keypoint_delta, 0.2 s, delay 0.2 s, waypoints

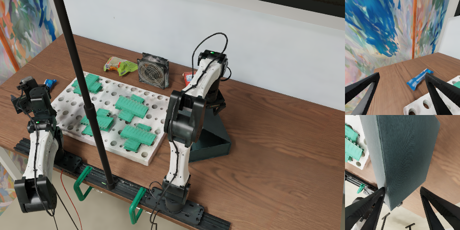R 126 839 754, -4 100 0, 96 4 27, 70. L -574 843 869, -71 6 70, 70 6 71, 90. Camera 1050, 1 75 67, 100 -1 0

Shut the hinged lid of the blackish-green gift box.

R468515486510502503502497499 L500500500505501504498501498
